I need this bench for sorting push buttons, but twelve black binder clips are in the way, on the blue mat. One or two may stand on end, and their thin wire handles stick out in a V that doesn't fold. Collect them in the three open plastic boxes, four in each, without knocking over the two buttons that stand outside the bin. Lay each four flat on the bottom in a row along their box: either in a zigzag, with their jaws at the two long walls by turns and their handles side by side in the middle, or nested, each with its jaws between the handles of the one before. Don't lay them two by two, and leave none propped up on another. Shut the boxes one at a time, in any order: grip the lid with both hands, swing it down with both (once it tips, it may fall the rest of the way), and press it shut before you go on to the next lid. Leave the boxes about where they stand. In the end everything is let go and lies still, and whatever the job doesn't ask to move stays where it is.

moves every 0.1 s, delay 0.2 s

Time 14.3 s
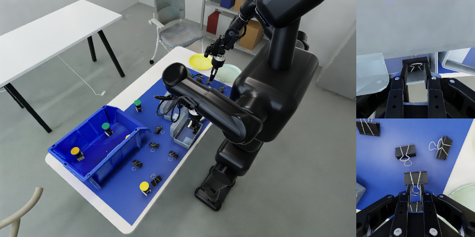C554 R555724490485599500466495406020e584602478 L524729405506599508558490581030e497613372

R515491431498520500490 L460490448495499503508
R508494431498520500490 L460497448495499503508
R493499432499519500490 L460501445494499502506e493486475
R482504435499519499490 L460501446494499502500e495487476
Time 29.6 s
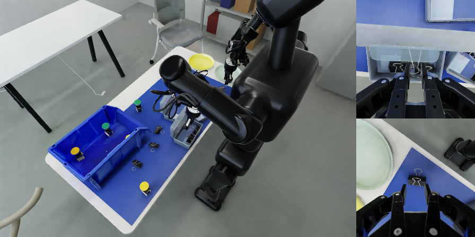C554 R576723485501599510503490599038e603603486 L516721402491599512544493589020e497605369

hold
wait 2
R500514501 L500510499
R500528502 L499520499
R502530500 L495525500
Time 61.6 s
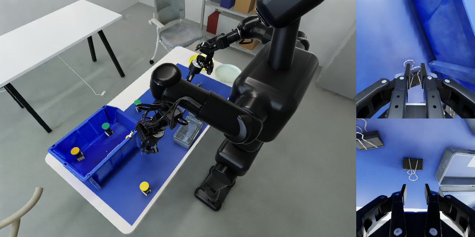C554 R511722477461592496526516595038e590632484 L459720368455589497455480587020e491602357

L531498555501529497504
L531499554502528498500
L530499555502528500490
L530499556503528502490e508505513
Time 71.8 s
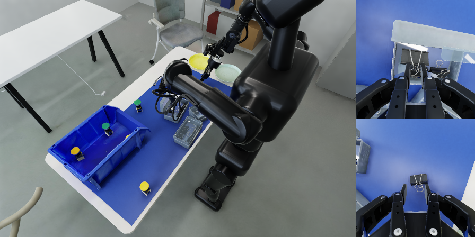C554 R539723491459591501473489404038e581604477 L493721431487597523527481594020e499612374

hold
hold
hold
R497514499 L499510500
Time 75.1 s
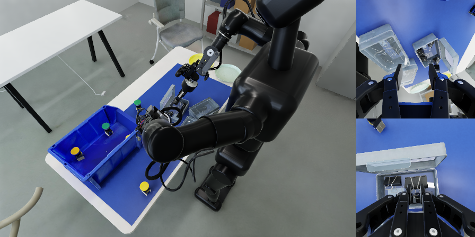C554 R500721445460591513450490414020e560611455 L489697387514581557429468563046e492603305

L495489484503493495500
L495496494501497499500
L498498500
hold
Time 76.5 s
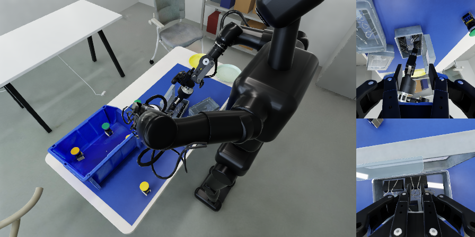C554 R496732444461591513449490415020e558623454 L481695405517575564411484543046e486606319

R499503500500500500514 L498512543498499497500
R499501500500499500511 L499509534
R500500501500499501508 L501506517
Re503504504 L502503506
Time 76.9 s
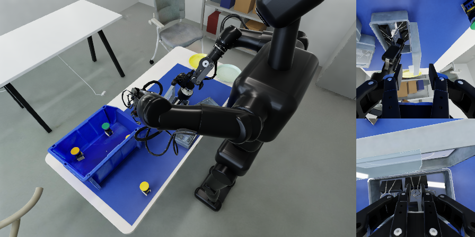C554 R496734444461591512448489415026e558627454 L478700425518576563409488541046e483612337

R505481501500501500500e505486511 L501502500
R509461498 L501502500
R509456497492510502500
R511464497484520504500
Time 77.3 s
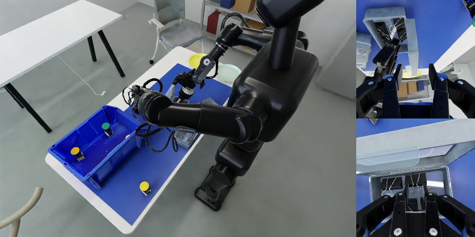C554 R498730443462592512448489415030e560624457 L478700428519576562410489541046e483614340

R515471502480526504517
R516472505478528503517
R510474512477528501511e529487528
R503475518477528501500e527489523
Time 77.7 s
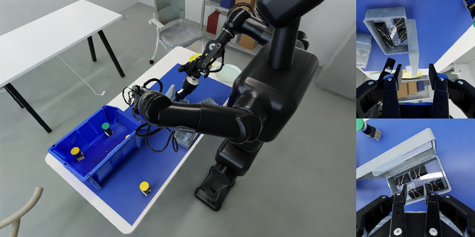C554 R503716442460592502427470439040e567615467 L478701428519576562410489541046e483614340

R492477525479528500500
R488480525478528499500
R483483528478529497500
R482485529477529496500
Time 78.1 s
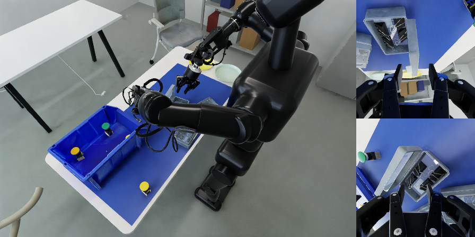C554 R503707448459590487410458486046e577612477 L478701428519576562410489541046e483614341

R481487527480525496500
R483490526483521496500e494503496
R489495515491511498500e493498495
R496499509
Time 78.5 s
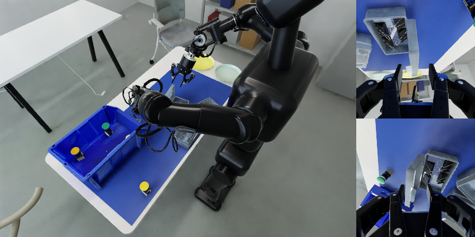C554 R497701457458587474412467533046e580616479 L478701428519576562410489541046e483614341

hold
R501500502
R501500502
R501500502
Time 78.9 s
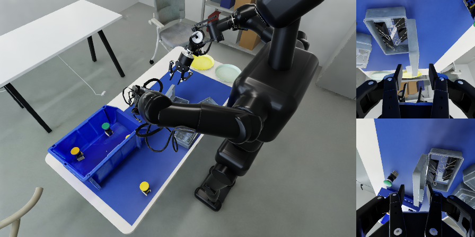C554 R494700460457586473414470540046e579616478 L478701428519576562410489541046e483614341

hold
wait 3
R494514496 L503512509
R487528493 L507524518500500499500
R488530490 L509525519
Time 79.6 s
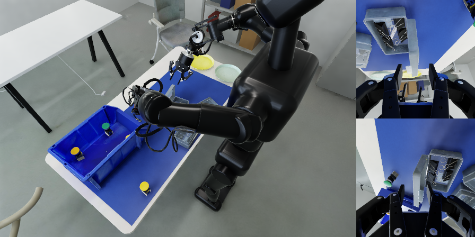C554 R494701460457586473414469540046e578617478 L478701428519576562409489541046e483615341

R490524492 L507519515
R494512496500500500470e490505491 L503509508500500500470
R498505498500501500470e495499495 L501503503500500500470
R499500501501500500481 L499500501500500500480
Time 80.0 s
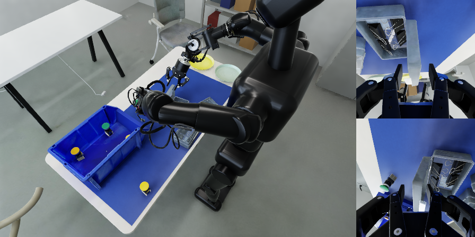C554 R490710457457586473413470540041e573623474 L481710434520576562409490541041e484621348

hold
hold
R499500498
L499500500500500500507
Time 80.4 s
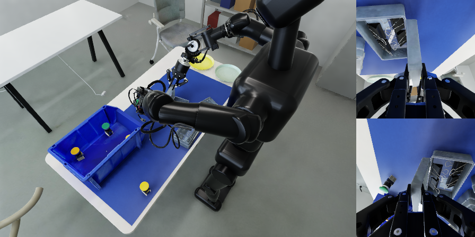C554 R490711458457587474414470540020e572623473 L481710435520576562409490541020e484622349

hold
hold
R502499498501500504500 L502499499502500504500
R505499497503500507500 L505499498503500507500
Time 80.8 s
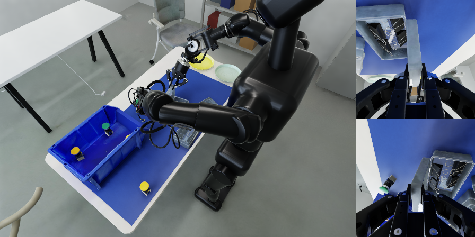C554 R490711457457587474414470540020e573622473 L481710435520576562409490541020e484622348

R510499494505500511500 L510499495505500511500
R513500493506500514500 L512500494507500514500
R516501492506499516500 L516501493508501515500
R516502492507500516500 L516502493508501516500
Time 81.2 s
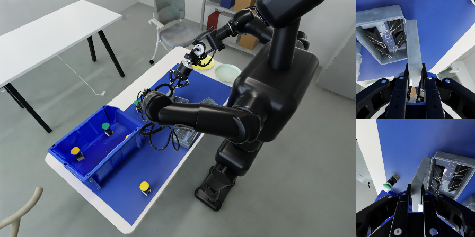C554 R491711457446582480419456538020e577621477 L482710434509574566411476539020e484620346

R517504491507500516500 L517503492507501516500
R516505491507500517500 L517504492507500516500
R516507492506500517500 L517506493508500517500
R517509493506500516500 L517508494508501516500
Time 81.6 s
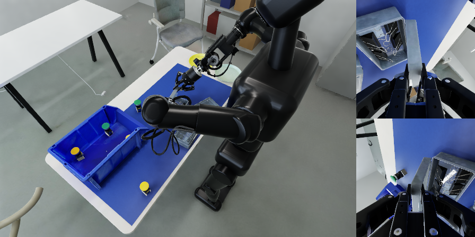C554 R497711454425565489435430530020e585625482 L488711431489565575422447534020e483623344

R516511494507500515500 L517509494507501515500
R515512494507500514500 L515510494506501515500e505545486
R510509496504500507515e512525499 L511508496503501508515e503534482
R504504497500500502515e509512501 L504504497501498500514
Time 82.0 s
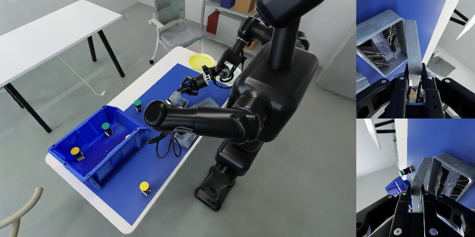C554 R501713452413549494452415522020e589634483 L492713430477553581437428529020e484631345

R500500503500501501511 L499499500501499500510
R500500504
R500500503
R500500503
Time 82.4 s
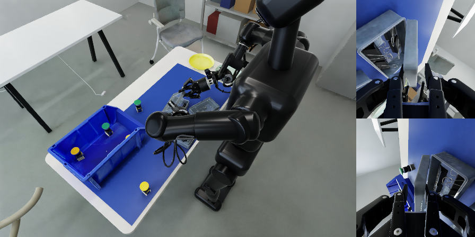C554 R503714450411545494455413521034e591639483 L494714429475551582439426528033e485638342

R500500502
R510495502 L502493490
R520491503 L505488481
R523490502e528497510 L505488477
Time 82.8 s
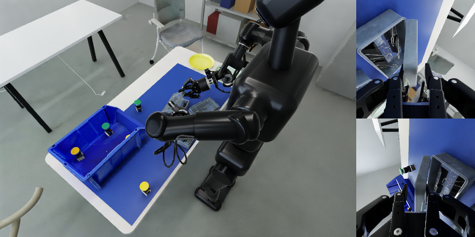C554 R503714451411545495455413520034e592639483 L495714428475551583439425527034e485638341

R521489502e530499509 L504488478
R510506492495504488466 L507500494494497495467
R498522481492505476466 L510512510489495490467
R490521478492503478479 L516517519488496487479e504513514
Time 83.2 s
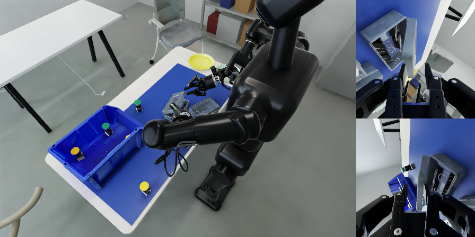C554 R512712451413549496452415522028e599638486 L497710421475552581438427528028e484637333

R492521486494503481500 L514521517486495486500e505515516
R496513496498502490500 L509523509488495488500
R495501497 L506518506492497492500
R498505500 L502515502496498497500
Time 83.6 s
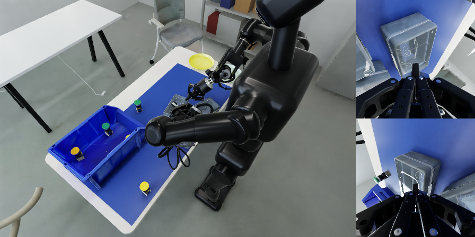C554 R511722446431572495431436532000e591636483 L501718426480571568424445535000e485641338

R499510499 L502513502
R500511499 L503512500
R500509499 L502510499e501500506
R500506499 L501506500e500498506
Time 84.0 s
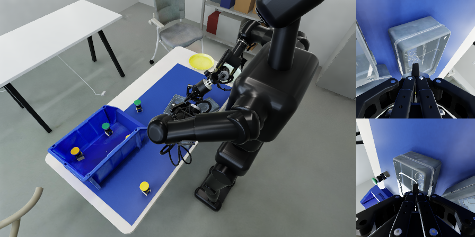C554 R510724446431572495431436532000e590638482 L501723427481575564421450535000e486643341

R503507499e494498498 L501505500
R504507499e495497498 L501505498
R505506499 L501505497
R505506499 L502505497
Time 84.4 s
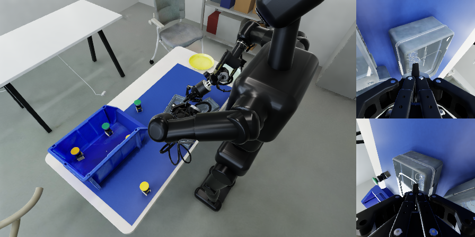C554 R509725445429570495432434532000e589638482 L501725428481574565421449535000e487643342

R505506500 L502505497
R505506500 L502504497
R505506499 L502504496
R505506499 L502505496
R505506500 L501505496
R516493504497500496540 L500491483498501498540
R528480508495501496540 L498478470498502496540
R538471519491503495531 L488470458499503494531
R541467525487503495511 L481468451499504492511
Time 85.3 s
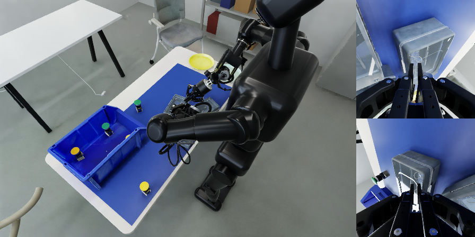C554 R512723446431572493430437534019e592634484 L502722424483575564420451536019e486639339

R542464531486504494500 L476466446499503492500
R542463530486505493500 L476463448500503492500
R540461530486505494500 L477464448500503491500
R540461530486505494500 L476463448500503492500
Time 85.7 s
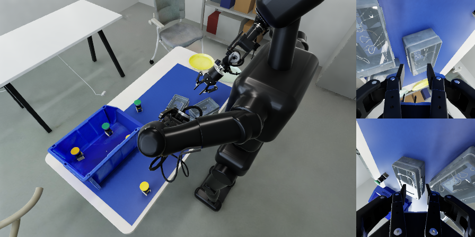C554 R529711454438576481426452547040e611620489 L498710405498577564418462543040e485622317

R537465529488505494500 L477466452500502493500
R533468527490505495500 L478469456500501494500
R525475522493504497500 L483476465500501496500
R519480518495503498500 L486482473500500497500
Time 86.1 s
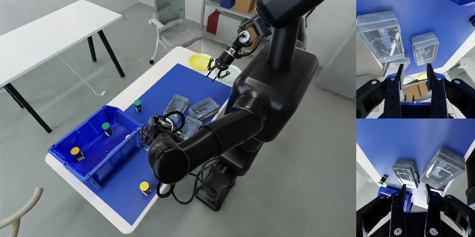C554 R548695465445577467425472560040e633608486 L490694383514576564416474549040e496609296

R509488510 L492490486
R501495505 L495496496
R498498500
R498499500
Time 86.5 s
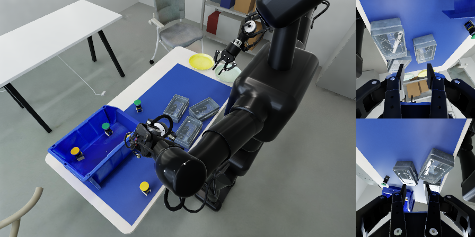C554 R553691469446576465426477563040e640606483 L487690377516576564416477549040e501606290

R499499500
R499499500
R499499499
hold
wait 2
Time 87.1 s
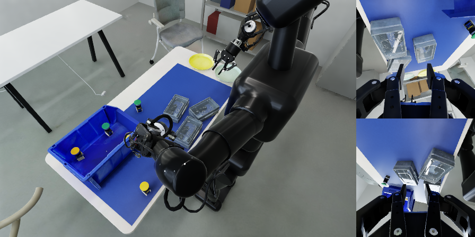C554 R553690469445576465426476563040e640606483 L487690377516576564416477549040e501606290

hold
hold
hold
hold
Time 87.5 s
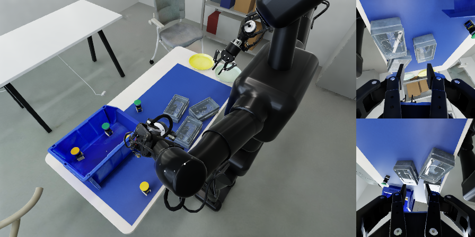C554 R553690469445576465426476563040e640606483 L487690377516576564416477549040e501606290

hold
hold
hold
hold
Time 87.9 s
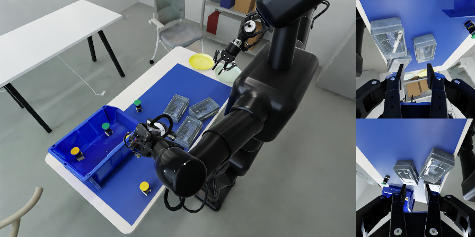C554 R553690469445576465426476563040e640606483 L487690377516576564416477549040e501606290

hold
hold
hold
hold
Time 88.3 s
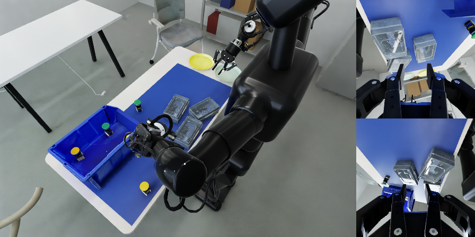C554 R553690469445576465426476563040e640606483 L487690377516576564416477549040e501606290

done
